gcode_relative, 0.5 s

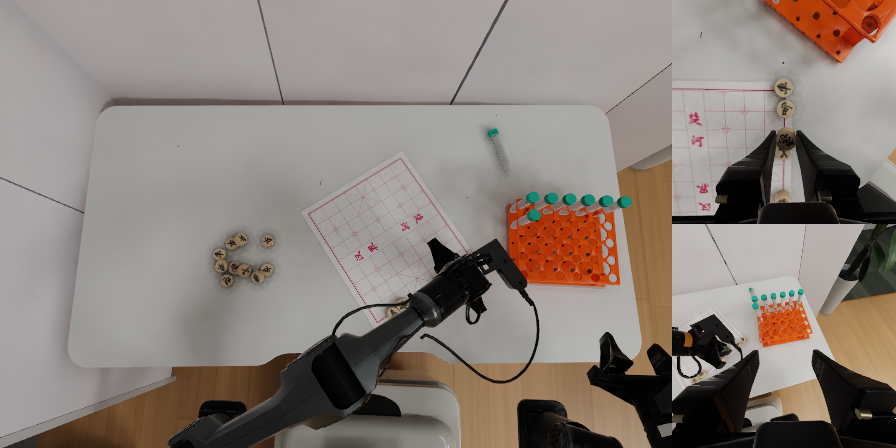R 164 -351 273, 72 -17 -67, -24 -97 -2, 67. L 298 -156 46, 13 -22 -97, -85 -53 1, 24. Camera 210 92 938, 22 0 -98, -1 -100 0

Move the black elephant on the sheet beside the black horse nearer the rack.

T1 G91 G1 X0.0 Y0.0 Z0.0 A0.0 B0.0 C0.0 S67.8
T2 G91 G1 X-0.7 Y-0.8 Z0.2 A0.0 B0.0 C0.0 S0.0
